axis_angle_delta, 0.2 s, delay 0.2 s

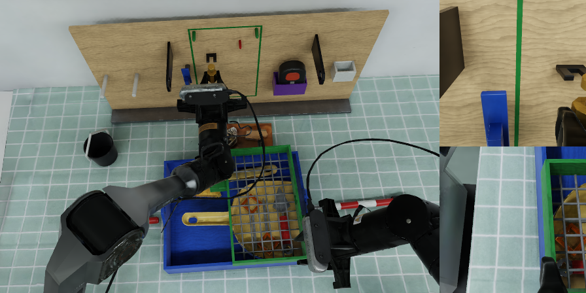R 148 -132 163, -2 56 -83, 100 5 1, 34. L 511 32 193, 100 2 -7, 2 -100 0, 19. Camera 12 -9 858, 45 3 -89, 0 -100 -4

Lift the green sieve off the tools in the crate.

right position: 0.0 0.0 0.0; gripper: 3.4
left position: 0.6 -0.1 0.1; rotation: 0.62 -0.65 0.44 1.0; gripper: 0.0
